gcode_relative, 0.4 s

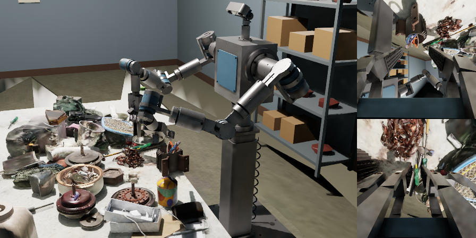R 484 -227 117, 1 -1 -100, 44 -90 1, 21. L 447 106 220, -40 -72 -57, 86 -51 4, 64. Camera 941 1680 909, -32 -88 -34, -94 34 0

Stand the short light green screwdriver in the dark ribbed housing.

T1 G91 G1 X0.4 Y0.7 Z-11.3 A-1.9 B3.2 C0.4 S20.0
T2 G91 G1 X0.0 Y0.0 Z0.0 A0.0 B0.0 C0.0 S66.0
